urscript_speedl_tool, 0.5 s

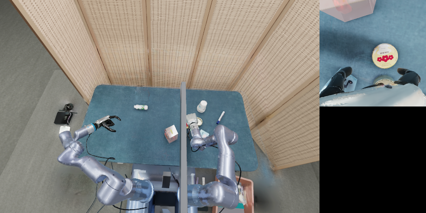R 242 1113 487, 0 100 0, -17 0 99, 89, tips -2 80 135, -9 153 141, -21 78 98, -34 85 78, -49 82 68. L -283 1014 428, 93 29 -25, 17 26 95, 90, tips -11 74 138, -1 151 141, 12 80 93, 28 85 80, 45 83 72. Camera 1208, 1 87 50, 100 -2 0

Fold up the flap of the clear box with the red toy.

speedl(in_tool([0.127, -0.037, -0.045, 0.00, -0.01, -0.26]), a=5) # right
rq_move(5) # right
set_thumb([0.000, 0.000, 0.000]) # right
set_index([0.000, 0.000, 0.000]) # right
set_middle([0.000, 0.000, 0.000]) # right
set_ring([0.000, 0.000, 0.000]) # right
set_little([0.000, 0.000, 0.000]) # right
speedl(in_tool([0.000, 0.000, 0.000, 0.00, 0.00, 0.00]), a=5) # left
rq_move(1) # left
set_thumb([0.000, 0.000, 0.000]) # left
set_index([0.000, 0.000, 0.000]) # left
set_middle([0.000, 0.000, 0.000]) # left
set_ring([0.000, 0.000, 0.000]) # left
set_little([0.000, 0.000, 0.000]) # left
